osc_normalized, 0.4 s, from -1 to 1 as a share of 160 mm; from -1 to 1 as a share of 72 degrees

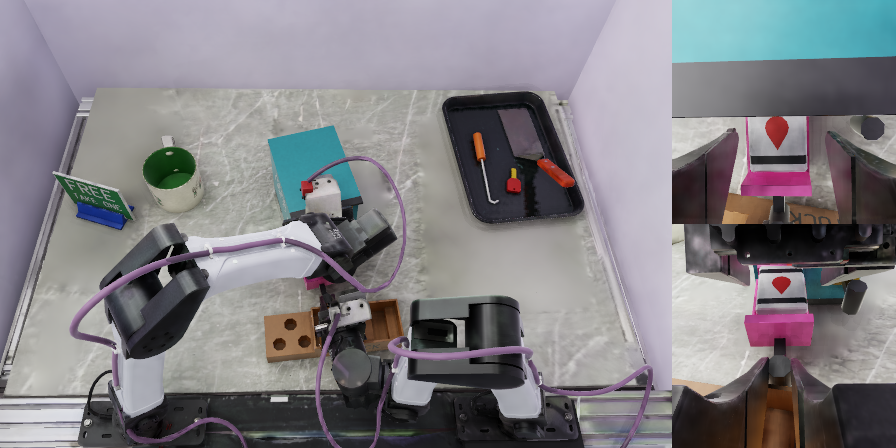R 194 4 70, 96 27 -7, 27 -96 0, 18. L 281 23 89, 68 17 -71, 27 -96 3, 64. Camera -174 22 975, 50 -3 -87, -2 -100 3

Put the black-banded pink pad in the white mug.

[0.000, 0.000, 0.000, 0.000, 0.000, 0.000, 1.00, -0.004, 0.003, 0.003, 0.001, -0.002, 0.000, -0.40]
